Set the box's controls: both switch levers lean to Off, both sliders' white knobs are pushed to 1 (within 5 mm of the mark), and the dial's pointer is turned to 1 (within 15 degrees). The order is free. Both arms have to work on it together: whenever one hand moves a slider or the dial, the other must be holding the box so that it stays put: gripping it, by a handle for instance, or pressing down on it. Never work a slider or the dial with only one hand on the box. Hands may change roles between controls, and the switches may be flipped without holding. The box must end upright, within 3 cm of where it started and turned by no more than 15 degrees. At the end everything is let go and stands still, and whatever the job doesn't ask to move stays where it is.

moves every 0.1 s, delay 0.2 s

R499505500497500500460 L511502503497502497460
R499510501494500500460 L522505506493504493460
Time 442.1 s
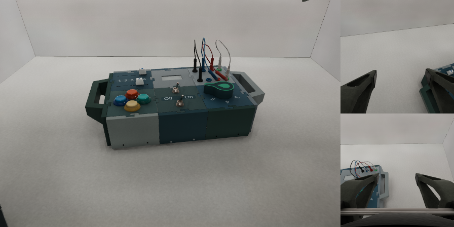C535 R568518353490556582401492493069 L437515365511552585599501486069

R497517502489499500460 L538507511489506490460
R495519503486499500464 L549507514486508489464
R493522503483498501476 L560512512481509489477
R491525501481497502494 L566515509477508489494
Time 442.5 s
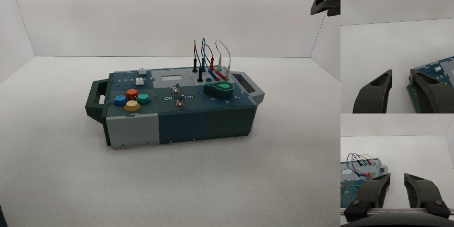C535 R568525353490567574401492494007 L448519367522562576598487482006

R488526500479496503500 L572519503474507491500
R486527498478496504500 L575522498473506494500
R483528496477495506500 L575524490472503498500
R481527494477494507500 L573526485472502502500
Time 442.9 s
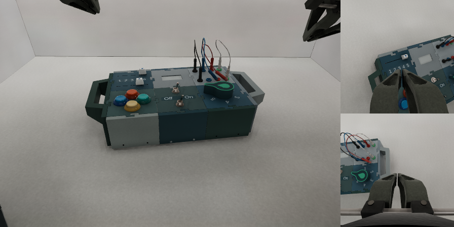C535 R564537351485584552401488492000 L472527367534580550594470484000

R478523494478493508500 L567527480474499507500
R477520494479493509500 L563527477476498510500
R477516493480493510500 L556525474481496513500
R477514493482493511500 L550524473484495514500
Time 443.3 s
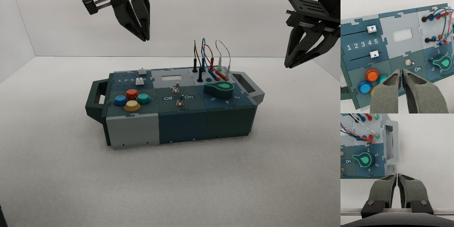C535 R557548347474594523403476489000 L496539359527594519596473498000

R479510495485494511500 L541520474489495514500
R480507497487495510500 L535517476492495514500
R484503498490496509500 L527511482495496512500
R487500500493497508500 L521506487498497509500
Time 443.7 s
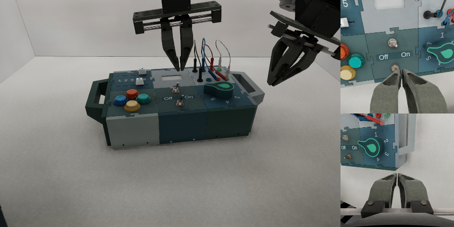C535 R549554344462593499408463488000 L511550349507600503599493510000

R492497502497498505500 L513498494500498504500
R496495504 L508493500
R499495505 L504491504
R499495504 L503490504
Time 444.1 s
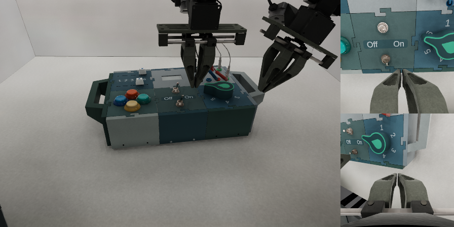C535 R546555342457590491411456489000 L515554345497600499599503513000

R499494505 L503491503
R499495504 L502491504
R500496503 L503491503
R500496502 L502492503
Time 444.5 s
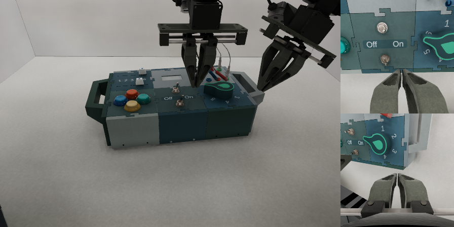C535 R546555343457590491411456489000 L515554345497600499599503513000

R500498501 L502492502
L501496501
hold
hold
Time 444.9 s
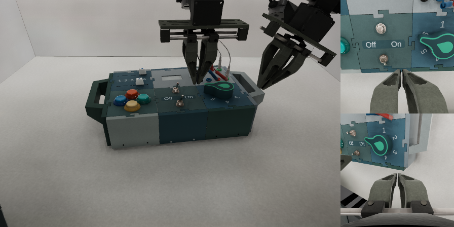C535 R546554344456590492411456488000 L516552346499600500599501513000

hold
R495506506 L499506503
R490513511 L496513505
R490523511 L496524505
R491530507 L495536502
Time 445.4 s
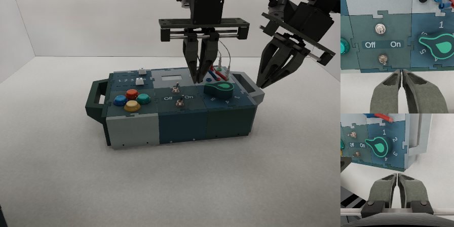C535 R546555346456590494411456489000 L516552346500600501599500513000

R494525503 L493535499498500503500
R496517501 L490529497498501503500
R497511498 L483520496
R497509497 L476514495
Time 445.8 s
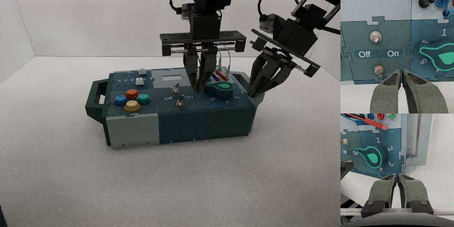C535 R544563348456590494411456489000 L516559347500600502599500513000

R497508497 L472509496
R497509496 L472505496
R497509496 L478503497
R497509495 L485504497
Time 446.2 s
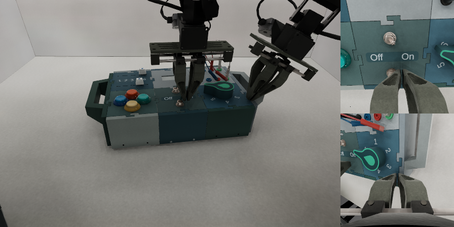C535 R544564349456590494411456489000 L509562346499600501599501513000

R497508496 L499506500
R497510494 L510507504
R498512494 L515507515
R499512494 L517507524
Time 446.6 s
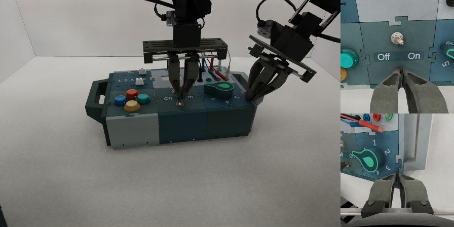C535 R544565349455589495411455488000 L510561347500600502599500513000

R499512494 L509507530
R499511494 L500507535
R499511494 L492506526
R499511494 L489506515
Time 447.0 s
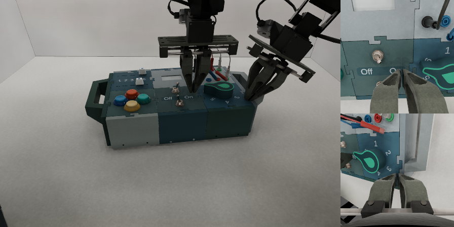C535 R543565349455589495412455488000 L515561358499600501599501513000

R499512493497499498500 L485507503
R499512493497499498500 L480507499
R499512494498499498500 L476506496
R499511493498499498500 L475502496
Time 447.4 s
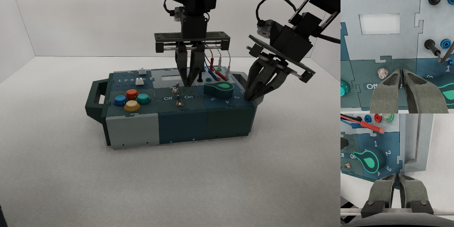C535 R543565349455589495412455488000 L511563360498600501599502513000

R499512493498499498500 L481501498
R499512493498499498500 L487503497
R499512493497498498500 L498504502
R500512493497498498500 L508504506
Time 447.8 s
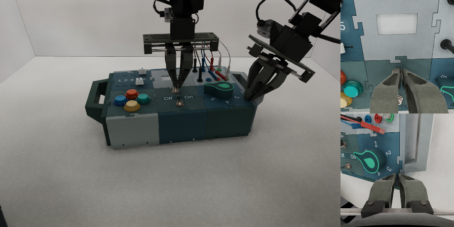C535 R543565350455589496412455488000 L507562360500600502599500513000

R500511493497498498500 L504506516
R500511493498499498500 L498507523
R500512493497499498500 L480506521
R500512493497499498500 L464506518
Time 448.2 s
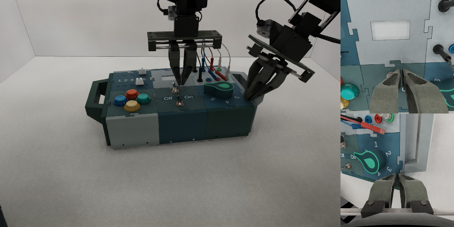C535 R543565350455589495412455488000 L509562364499600501599501512000

R500512493498499498500 L458505508
R499512492497499498500 L458504500
R499512492497499499500 L468501497
R500512493497499498500 L476502496
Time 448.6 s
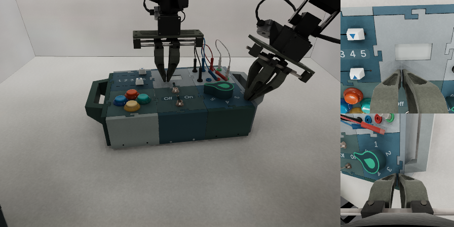C535 R543565350455589496412455488000 L496562369499600500599501513000

R500512492497499498500 L486502496
R500512492497499498500 L492503497
R500511492498499498500 L496503497
R500511493497499498500 L496503497
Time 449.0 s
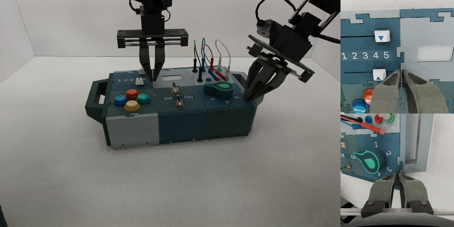C535 R543565350455589496412454488000 L492562368499600501599501513000

R500511493497499498500 L497503497
R500512492497499498500 L496503497
R500512492497499498500 L497501499
R500512492497499498500 L498501499
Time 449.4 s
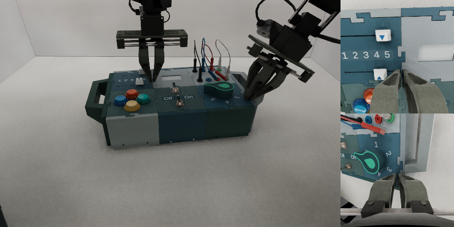C535 R543565350455589496412455488000 L492563368498600500599502513000

R500512492497499498500 L498501499
R500512492497499498500
R500512492497499498500
R500512492497499498500
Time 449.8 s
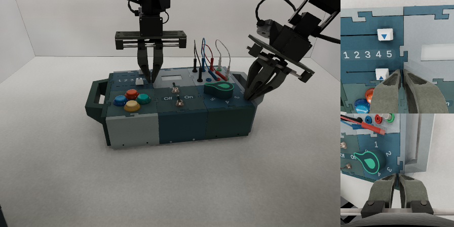C535 R543565350455589496412455488000 L491563367498600500599502513000

R500511492497499498500
R500512492497499498500
R500512493497499498500
R500512492497499498500
R500512492497498498500 L493500500
R500512492497499498500 L485501500
R500511492497499498500 L477500499
R500511493498499498500 L472500497
R500512492497499498500 L469501496
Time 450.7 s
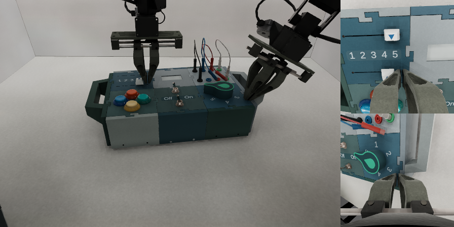C535 R543565350455589496412455488000 L487563367498600500599502512000

R500512492497499498500 L468501496
R500512492497499498500 L471501497
R500512492497499498500 L476502496
R500511493497499498500 L485502498
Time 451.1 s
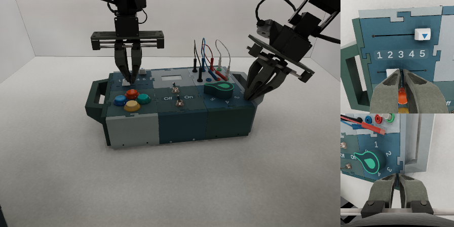C535 R543565350455589496412455488000 L477563366499600500599501512000

R500512492497499498500 L491503498
R500512492497499498500 L501502502
R500511492497499498500 L510502504
R500512492497498498500 L522503513
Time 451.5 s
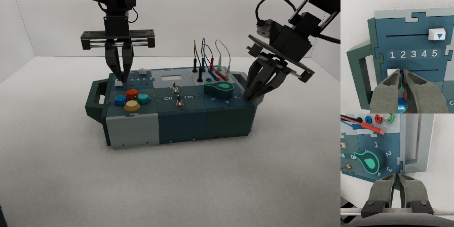C535 R543565350455589496412455488000 L475562366499600501599501512000

R500512492497499498500 L533504520
R500511493497499498500 L542504522
R500512492497499498500 L544504521
R500512492497499498500 L534504522
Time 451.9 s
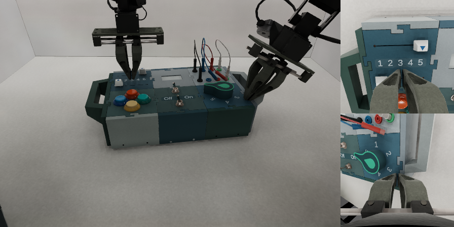C535 R543565350455589496412455488000 L485562373499600500599501513000

R500511493498499498500 L523504524
R500512492497499498500 L509504521
R500512492497499498500 L501503517
R500512493497499498500 L493503511
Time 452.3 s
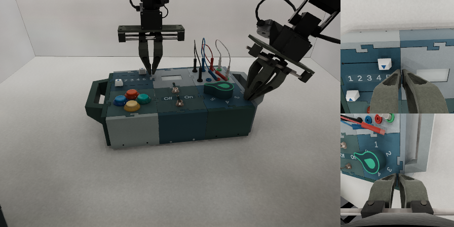C535 R543565350455589496412455488000 L492562379499600500599501512000

R500512492497498498500 L489503505
R500512492497499498500 L483502500
R500512492497499498500 L478502498
R500511493497499498500 L474499497
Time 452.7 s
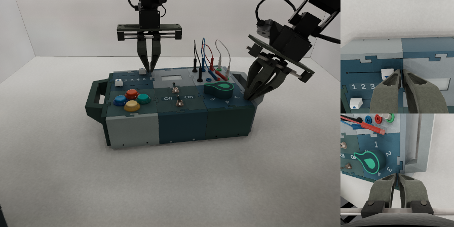C535 R543565350455589496412455488000 L488564381498600499599502513000

R500512492497499498500 L470499497
R500512492497499498500 L470499498
R500512493498499498500 L470499497
R500512492497498498500 L475499498
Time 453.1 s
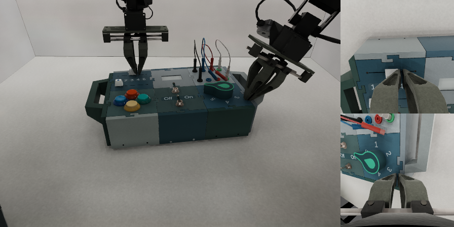C535 R543565350455589496412455488000 L478563380498600500599502512000

R500512492497498498500 L480500498
R500512492497499498500 L487500499
R500512492497499498500 L492500500
R500512492497499498500 L501501499
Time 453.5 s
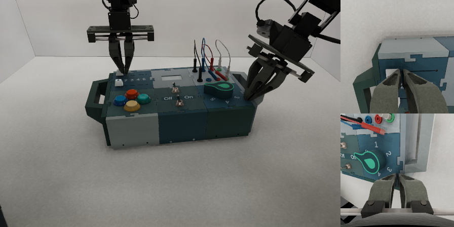C535 R543565350455589496412455488000 L474563379499600500599501512000

R500511493498499498500 L509501497
R500511492497499498500 L515501488
R500511492497499498500 L522501480
R500501492497499498500 L517503482
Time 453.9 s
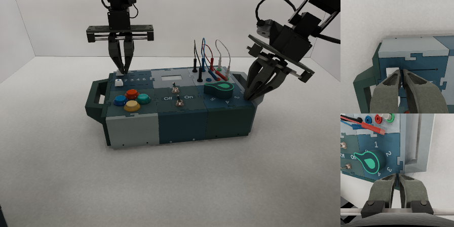C535 R543565350455589496412455488000 L475563377498600500599502513000

R500490493498499498500 L511504489
R499482493500490495540 L504505496
R495473498504481492540 L502506498
R486476503508470488540 L502506498
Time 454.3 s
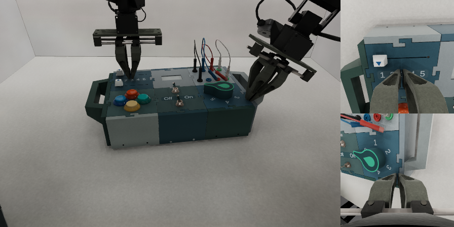C535 R544563348457590493411457486010 L478564374498600500599502512000

R479481508510464486530 L502507498
R473490512511460484517 L502509497
R471496514512458482506 L501510497
R476503511511460483500 L501511497
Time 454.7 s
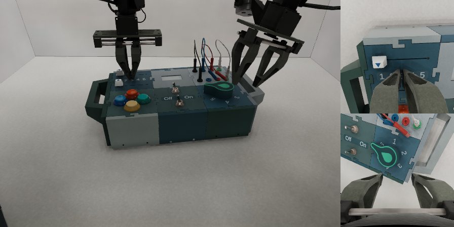C535 R538555351475596490419474448059 L479564374499600501599501512000

R483507508510463484500 L500512497
R490511505507473488500 L501513496
R494514503505481492500 L502514496
R497517501503490495500 L501514497
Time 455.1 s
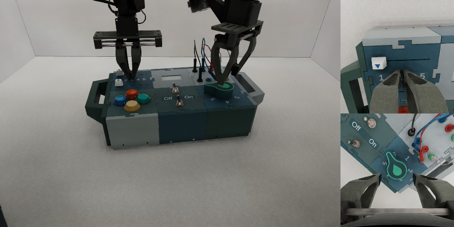C535 R532557355497600497449496414059 L479565375499600501599501512000

R498518501501495498500 L501514496
R498517498 L500514496
R499516497 L501513496
R500512495 L500513496
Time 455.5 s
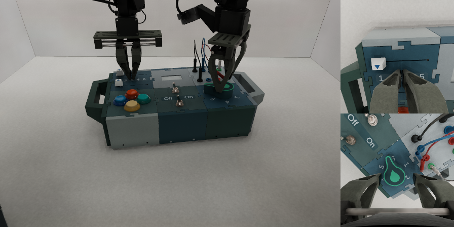C535 R531561356499600499454499411059 L479565375499600502599500512000

R500508494 L500515495
R500506495 L501513496
R501506494 L501513496
R500506495 L501514496
